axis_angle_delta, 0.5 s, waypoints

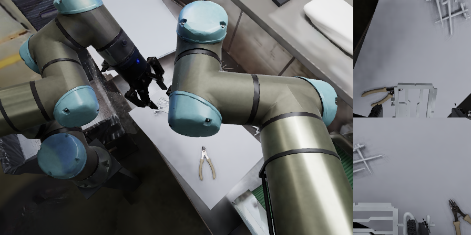R 339 147 237, 0 0 -100, 35 -94 0, 4. L 308 238 241, 19 -47 -86, 93 36 0, 66. Camera 142 3 760, 28 27 -92, 70 -71 1

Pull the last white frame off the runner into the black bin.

right position: 0.0 0.0 0.0; gripper: 0.0
left position: 0.4 -1.1 -0.5; rotation: 0.14 0.53 -0.83 1.0
